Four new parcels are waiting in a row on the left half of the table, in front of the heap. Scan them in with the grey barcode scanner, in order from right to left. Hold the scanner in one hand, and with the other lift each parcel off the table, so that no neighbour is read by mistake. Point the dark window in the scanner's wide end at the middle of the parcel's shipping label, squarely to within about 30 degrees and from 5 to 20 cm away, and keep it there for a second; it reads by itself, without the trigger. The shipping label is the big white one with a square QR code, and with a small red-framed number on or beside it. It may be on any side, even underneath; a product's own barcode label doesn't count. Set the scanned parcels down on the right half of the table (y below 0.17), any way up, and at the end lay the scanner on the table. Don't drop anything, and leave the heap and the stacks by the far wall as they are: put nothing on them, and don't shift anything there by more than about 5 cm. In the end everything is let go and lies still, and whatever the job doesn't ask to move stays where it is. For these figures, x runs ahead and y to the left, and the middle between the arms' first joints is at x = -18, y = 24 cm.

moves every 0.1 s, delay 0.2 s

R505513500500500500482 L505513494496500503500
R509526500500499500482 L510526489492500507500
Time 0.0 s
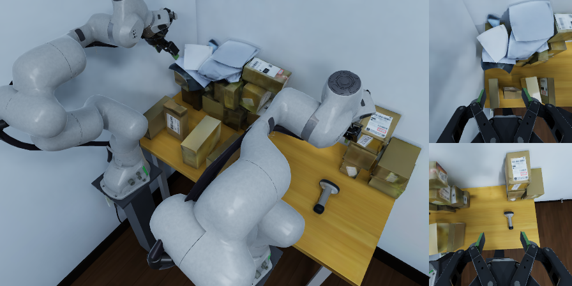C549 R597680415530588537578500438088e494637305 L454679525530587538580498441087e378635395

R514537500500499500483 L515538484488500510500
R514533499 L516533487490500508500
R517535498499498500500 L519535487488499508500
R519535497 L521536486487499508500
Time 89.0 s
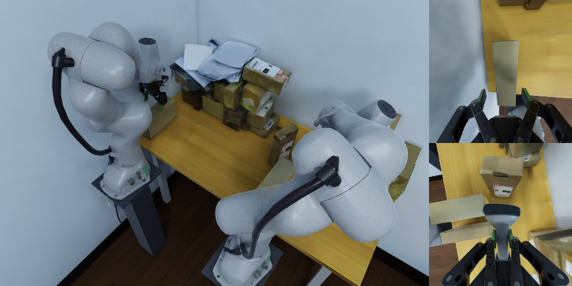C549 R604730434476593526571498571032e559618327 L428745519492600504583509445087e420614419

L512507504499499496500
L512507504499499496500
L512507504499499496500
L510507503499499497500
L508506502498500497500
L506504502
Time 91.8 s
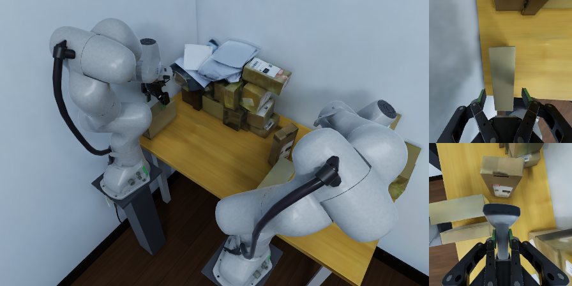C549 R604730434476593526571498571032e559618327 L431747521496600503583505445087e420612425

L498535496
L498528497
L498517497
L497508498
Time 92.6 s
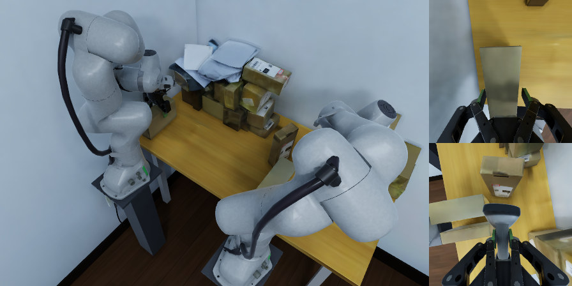C549 R604730434476593526571498571032e559618327 L431760521498600502584502445087e420610442

L497497500501500503460
L497498499501500503460
L497498499501500503460
L497498499501500503460
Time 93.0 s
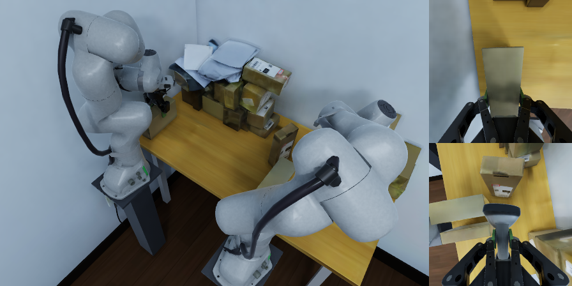C549 R604730434476593526571498571032e559618327 L431760521498600502584502445067e420610442

L497498499501500503460
L497498499501500503490
L497498499501500503490
L497498499
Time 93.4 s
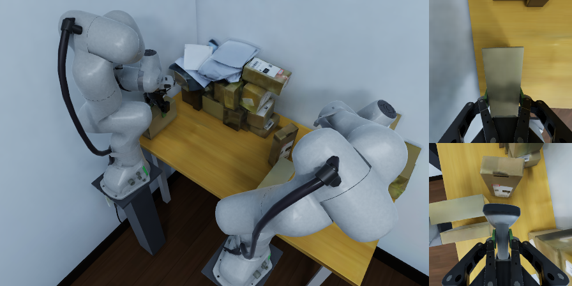C549 R604730434476593526571498571032e559618327 L431760521498600502584503445067e420610442

L496498499
R490487483500497501490 L500478496
R479475466501493502490 L503459494
R470463453503490504490 L518445483
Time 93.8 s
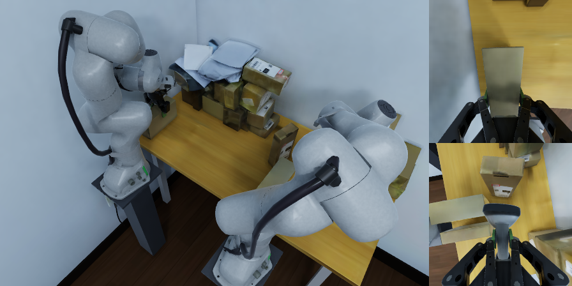C549 R603730433476594525570499571032e558619324 L432760521497600502583503445067e420610439

R465456447506489505490 L532436473503499502490
R462453446508488505490 L540436464504507501490
R460454447508486505490 L539441458504515500490
R458456449508486504490 L536446457504521499490
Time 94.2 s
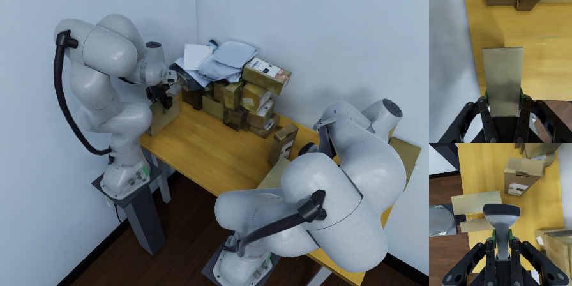C549 R596720417470593521563503577032e549625310 L439747516495600498582503443067e419613425

R458459451507485504490 L533451457503524499490e462543419
R469473468506488503490 L530456459502524498490e463540434
R480486485505492502490 L528459463501524497490
R489498500503494501490 L524464469501520497490
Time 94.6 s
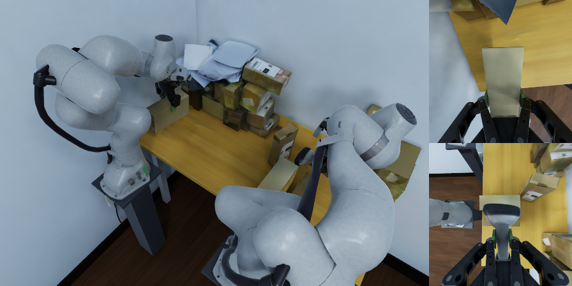C549 R585706400464591522554501584032e538637293 L450734505493600501568505427067e411620404

R493504506501495501490 L525466470501520497490
R495505507500495501490 L527466469500520497490
R496504507500496501490 L526468470499519497490
R497503507500496501490 L529469468499520497490
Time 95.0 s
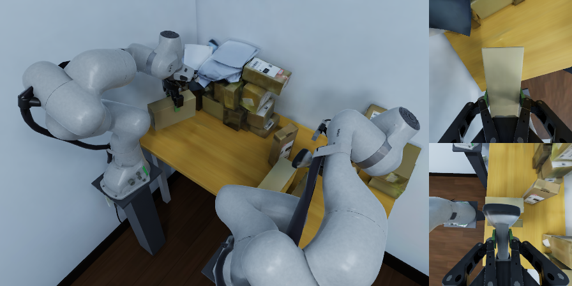C549 R583705398464590524553499585032e534642288 L456725497493600502552505415067e404626396

R498503507500496501490 L531470466499521497490
R498503507500496501490 L529473467499519497490
R498503507500496501490 L531476465499520497490
R498503507500496501490 L533479464499520497490
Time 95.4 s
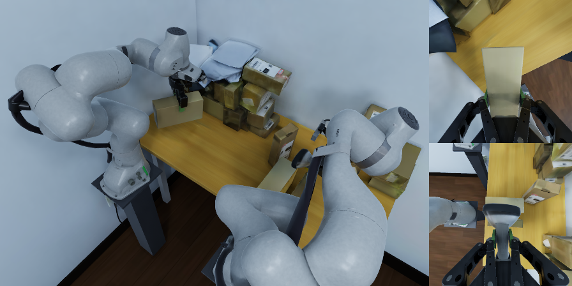C549 R583705399464590523553499585032e534642288 L465719490494600502535504406067e398628395

R498503507500496501490 L531482466499519497490
R498503506500496501490 L534485465499520497490
R499503505 L536488464498521498490e492500503
R500503504 L534491466497519498490e496497506
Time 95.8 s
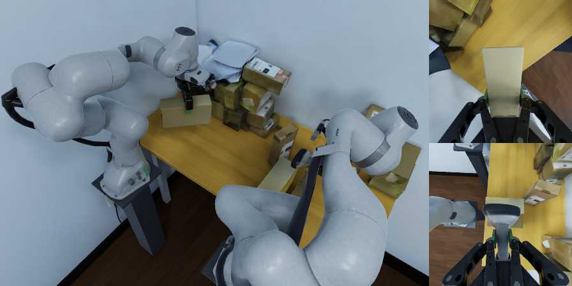C549 R582705399464590523551499586032e535642288 L474715482495600504517504402067e394628396

R502503503 L537493465497520499490
R502503502 L539494465496521499490
R502502502 L538495467495519499490
R502502502 L541496466495520499490
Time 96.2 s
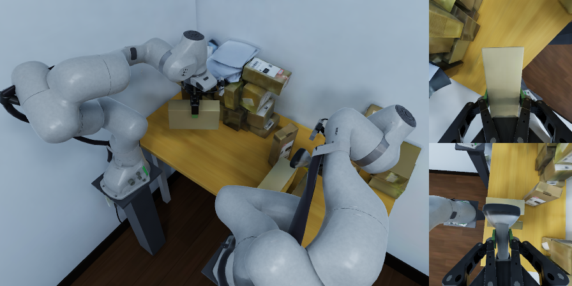C549 R582705400464590522550499587032e536642288 L483713474496600506498506400067e392628397

R502502502 L544496466495521499490
R502502502 L542497468495519499490
R502502502 L543497466495520499490
R502502502 L544497465495521498490
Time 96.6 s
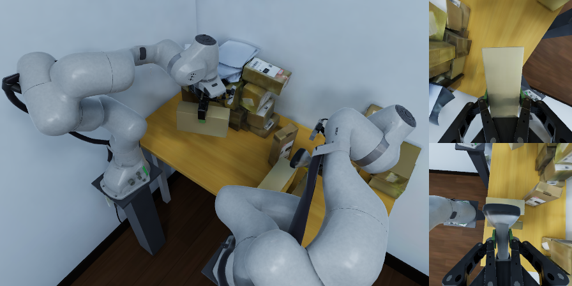C549 R582705400463590522550499587032e536641288 L493712466496600505480505402067e394624401

R502501502 L540497468495519498490
R502500502 L541496467495520498490
R501499502 L542496466495521499490
R501498501 L539496468496519499490
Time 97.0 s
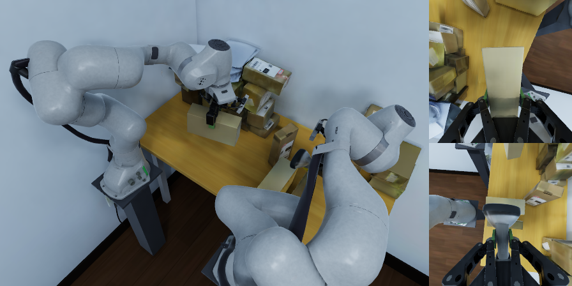C549 R582706400463591521549500587032e536640289 L503712458497600504462503407067e398620407

R500497501 L541496467496520499490
R500496501 L541496468497521500490
R500496501 L538496472498520500490
R500496501 L539495471498520500490
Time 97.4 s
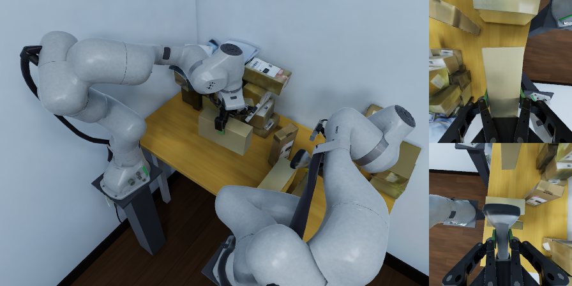C549 R583706400463591521549500587032e536640290 L514712449499600502446502416067e404616412

R500496500 L539495472498520500490
R500496500 L537495474498519500490
R500496500 L528496481498515500490
R500497500 L524496485498513500490
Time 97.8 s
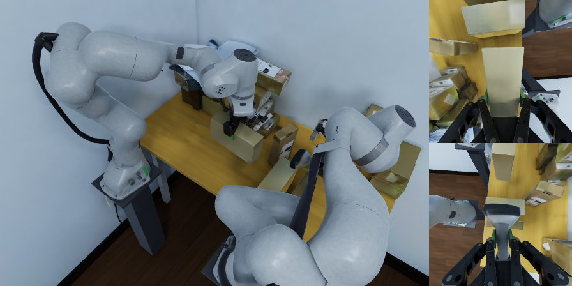C549 R583706400463590521550500587032e536640290 L524711441500600502432502427067e410614418

R500497500 L521496488499511500490
R500497500 L520496489499511500490
R500497500 L519496490499510500490
R500497500 L517496491499509500490
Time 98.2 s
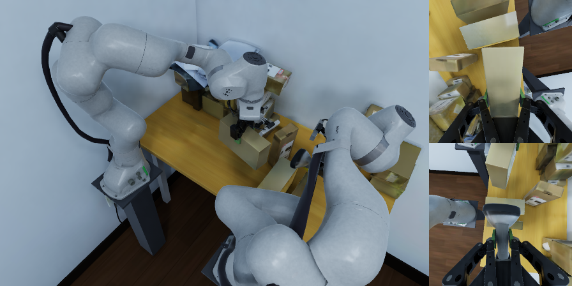C549 R583706400463590521550500587032e536640290 L529711437500600501425501434067e414612423

R500498500 L515496493500508500490
L513496494500507500490
L513496493500507500490
L513496493500507500490
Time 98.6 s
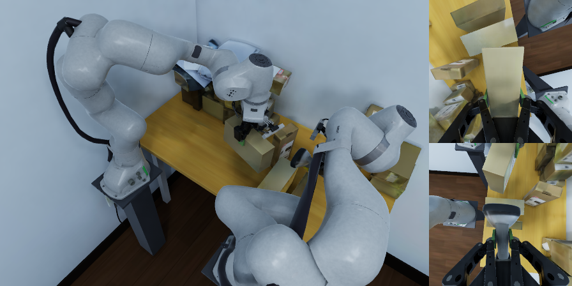C549 R583706400463590522550499587032e536640290 L533711435500600501421500439067e418611427

L511496495500506500490
L509497497499528500490
L506497499499550500490
L505497499499568500490
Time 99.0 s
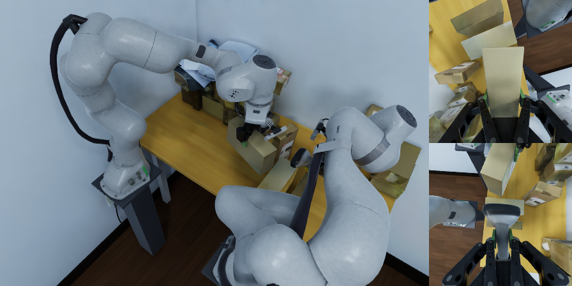C549 R583706400463590522550499587032e536640290 L535711433500600501416500446067e420611429

L504496498500576500490
L503497497500576500490
L503497496500557500490
L503498497500558500490
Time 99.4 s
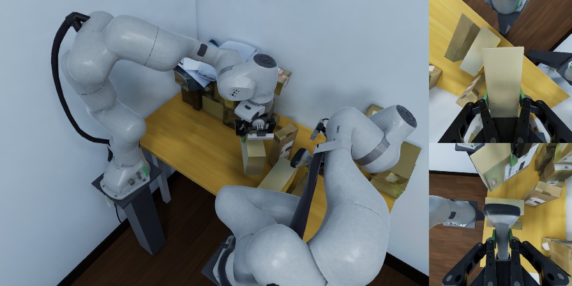C549 R583706400463590522550499587032e536640290 L536711434500600500401500514067e420611431

L503498497500540499490
L503498498500526499490
L503498498500512499490
L502498498501506500490
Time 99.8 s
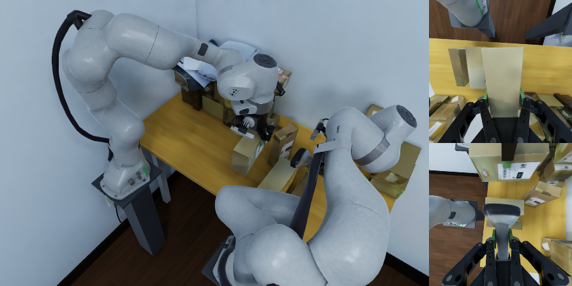C549 R583706400463590522550499587032e536640290 L536711433500600500417500556067e421611433

L502498498501504500490
L502498499501503500490
L502497499500503500490
L502497499
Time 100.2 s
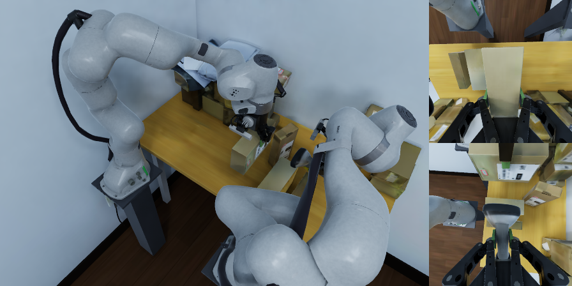C549 R583706400463590522550499587032e537640290 L536711433500600500419500558067e421611433

R498508507500500499490 L502497499
R496517515499500498490 L502497498
R494526523499500497490 L502497498
R492534530498500496490 L502497498
R492536530497500495490 L502497499
R494534527497500495490 L502497499
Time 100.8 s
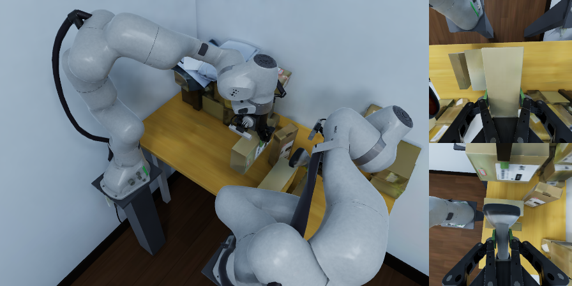C549 R581709404463590523549498587032e538638291 L536711433500600500419500559067e421611433

R496529522496501495490 L502498499
R499521515497501496490 L501498499
R500517513498502496490 L501498499
R501515512498502496490 L501498500
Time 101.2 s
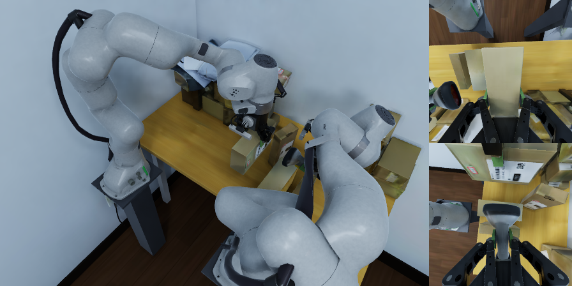C549 R579717411465591520548499588032e541634296 L536711433500600500420500559067e421610433

R500515512499502496490 L501498500
R499515511499502496490 L501498500
R499515511498502496490 L501498499
R499515510498502495490 L501498499
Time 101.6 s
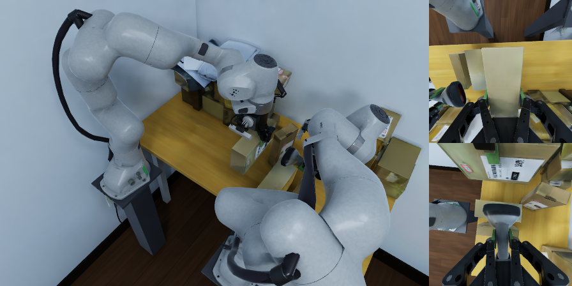C549 R579719413466592520548499588032e543632298 L536711433500600500420500559067e421610433

R500515511498502495490 L501498499
R500513509498501496490
R501511507498501496490e510500502
R501509505499501496490e509502500
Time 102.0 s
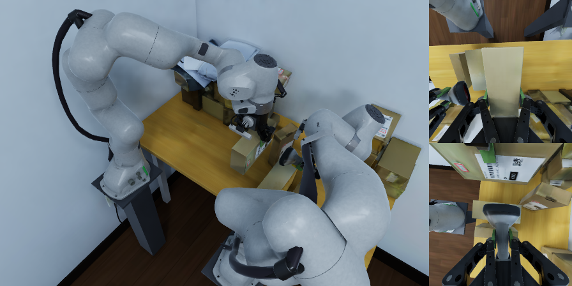C549 R578721415467592520548499588032e544630300 L536711433500600500420500560067e421610434

R502507505499502496490
R502505504500502497490
R502505504500502497490
R502505504500502497490
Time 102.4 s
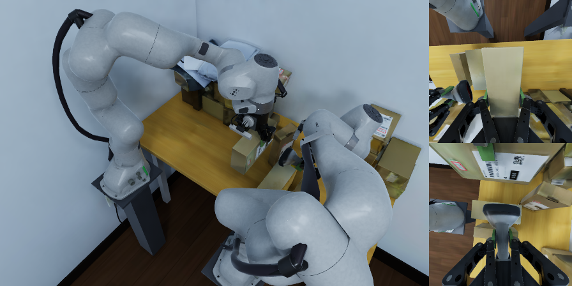C549 R578722415467592519547499588032e545630300 L537710433500600500420500560067e421610434

R501504504500502496490
R501504505500501496490
R501504505500501496490
R501504504500501496490
R501504504500501496490
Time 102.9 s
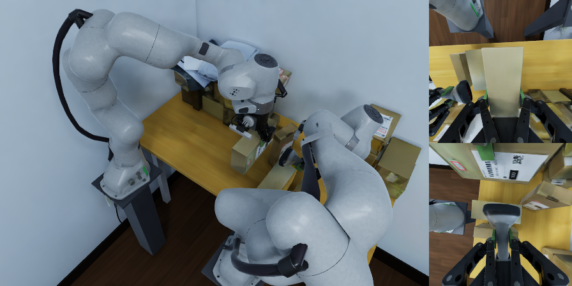C549 R578722415467592519548499588032e546630300 L537710433500600500420500560067e421610434

R501504504500501496490
R501504505500501496490
R501504505500501496490
R499503504
R498503503
R498503503
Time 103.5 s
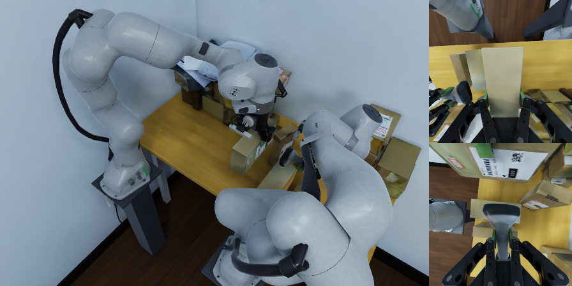C549 R579723415468593519548499588032e546630300 L536710433500600500420500560067e421610434

R498503503
R510507494499507498490 L500507500
R522512486498512497490 L500514500
R531515478498516497490 L500520500
R537517472498518497490 L500526500
R539519470497519497490 L501529499
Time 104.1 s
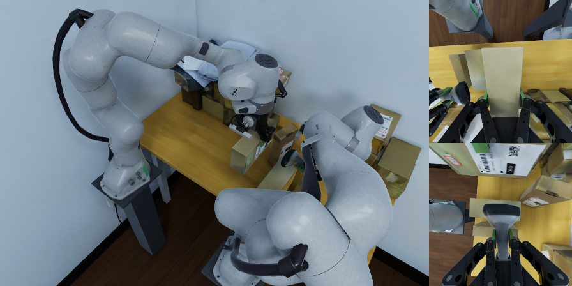C549 R582724414469593519552499585032e545630300 L536711433499600500420499561067e421610434

R538519471497519497490 L502529498
R537520472496519496490 L502529497
R537520472496518496490 L502528497501498498490
R537520472495518497490 L502528497501497498490
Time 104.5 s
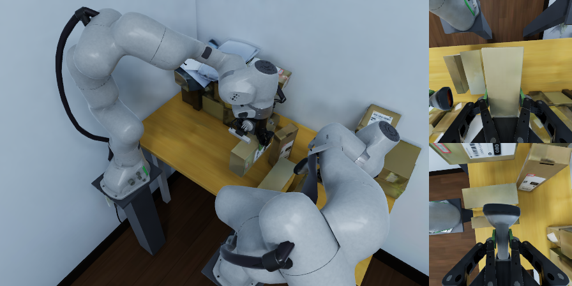C549 R593727405474594524567500574032e540630299 L536718434498600500421499562067e424611437

R538522472495518497490 L501528497501497498490
R540523472495519497490 L501528497500497498490
R540524472495518497490 L501527498500497498490
R536530474494518497490 L501528498500497498490
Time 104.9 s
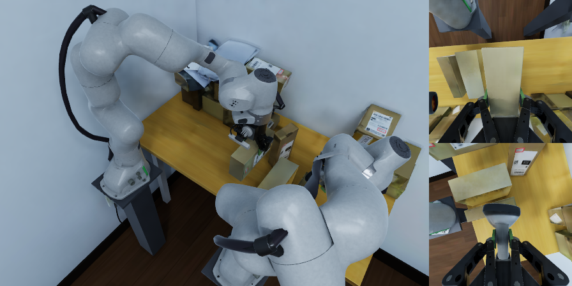C549 R604733396480594526580500560032e537627302 L536725434498600500422499562067e428611440

R533536476494518497490 L501528498500497498490
R529540479493518497490 L501527497500497498490
R522545483493518497490 L501527496500497498490
R516549488493517497490e533482539 L501527496500497498490
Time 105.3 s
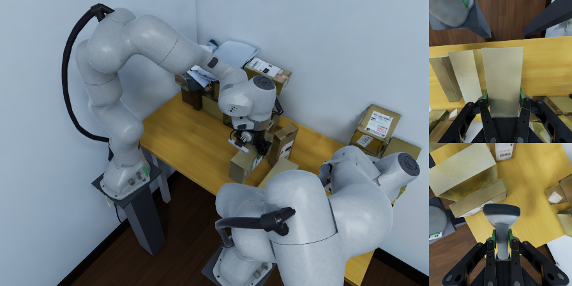C549 R613740390486595528589500546032e539624307 L536731434498600500422499562067e431612443

R511551492493517498490e538483543 L501526496500497498490
R506551496494512498490 L501530495499497498490
R503550498495506498490 L501533495499497498490
R501545500496503498490 L500536495499497498490
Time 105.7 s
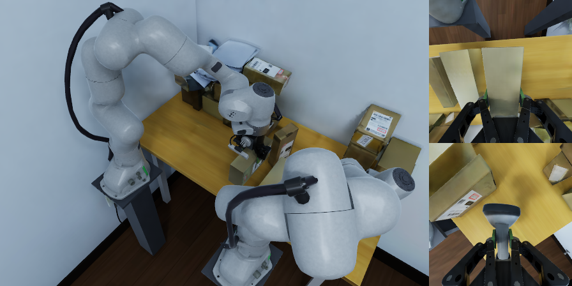C549 R619755386492596526596500528032e549620317 L536739434498600501421498562067e436613448

R500540501497502499490 L500537495499497498490
R500527501 L500528495499497498490
R501520501 L500525494498497498490
R503514501 L500521495499498497490
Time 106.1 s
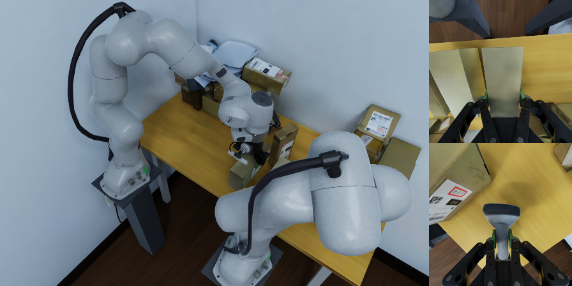C549 R618767386493597524597501526032e559619324 L536747434498600501421498562067e441615452

R504512500 L501519496499498497490
R504510500 L500518495500497497490
R503507501 L499513495499497498490
R503505502 L499511494499497498490
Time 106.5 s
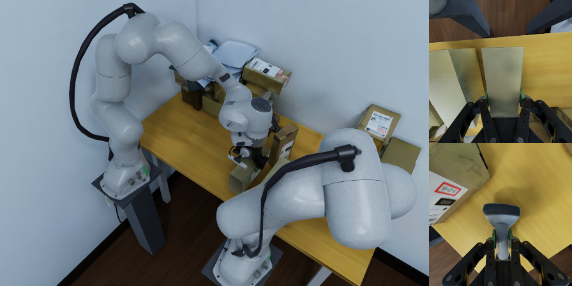C549 R618772386493597524597501525032e565620327 L537753435498600501422498562067e445617456

R503505502 L500509494499497497490
R502506502 L500509495500497497490
R502507502 L500510495500497497490
R502507503 L499511494499497498490
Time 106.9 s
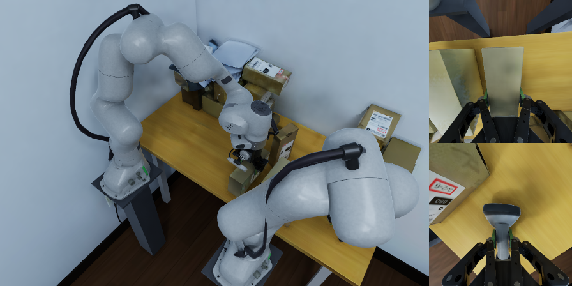C549 R618774385493597523597501525032e568621329 L537757434498600501421498562067e448619457

R502505504 L500508494499497498490
R502503505e506505495 L500505494499497497490
R501502505e505505494 L501503495499498497490
R501502504 L501503495499498497490
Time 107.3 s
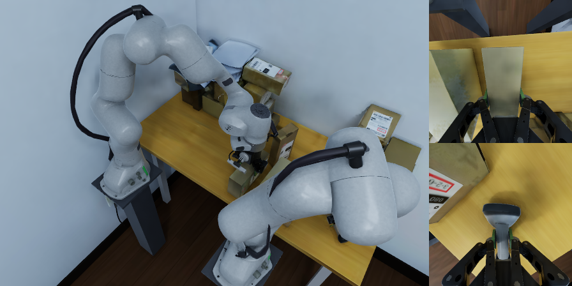C549 R619775385493597522597501526032e569622329 L536759434498600501421498562067e449620458

R500502504 L501503495499497497490
R500502504 L501503495499497497490
R500502504 L501503495499497497490
R500502504 L501503495499497497490
